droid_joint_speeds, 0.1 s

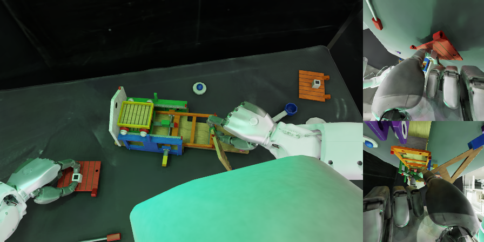R joints 93 -52 -43 104 -120 -40 -21, 427 -77 116, 39 46 -80, -74 -36 -57, 13, tips -42 -84 195, -42 -105 195, -25 -78 97, -5 -81 92, 14 -86 82. L joints 36 -74 19 85 -98 -16 25, 380 319 42, 4 -44 -90, 99 -13 11, 17, tips -44 81 193, -44 108 194, -27 76 99, -5 78 94, 13 84 84. Camera 159 60 799, 41 -7 -91, -17 -98 0

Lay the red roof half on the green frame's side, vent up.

[-0.30, 0.32, 0.75, -0.24, 1.04, 0.19, -0.10, 1.00, 0.000, 0.000, 0.000, 0.000, 0.000, 0.000, 0.000, 0.000, 0.000, 0.000, 0.000, 0.000, 0.000, 0.000, 0.000, 0.00, 0.00, 0.00, 0.00, 0.00, 0.00, 0.00, 0.98, 0.000, 0.000, 0.000, 0.000, 0.000, 0.000, 0.000, 0.000, 0.000, 0.000, 0.000, 0.000, 0.000, 0.000, 0.000]
